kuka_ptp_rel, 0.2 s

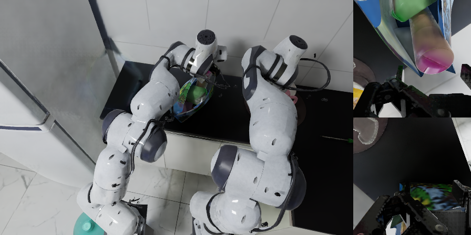R joints -15 -7 -7 -112 14 110 -78, 527 -367 296, 17 19 -97, -77 64 -1, 64. L joints -33 28 3 -77 5 130 12, 700 -189 268, 42 -14 -90, 69 69 22, 83. Camera -121 -50 1087, 53 2 -85, 2 -100 -1

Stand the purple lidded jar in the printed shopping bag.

R: GRIP(64.2)
L: PTP_REL {A1 1.61, A2 -4.06, A3 -0.55, A4 -3.57, A5 -2.15, A6 -1.15, A7 2.07}
L: GRIP(83.4)
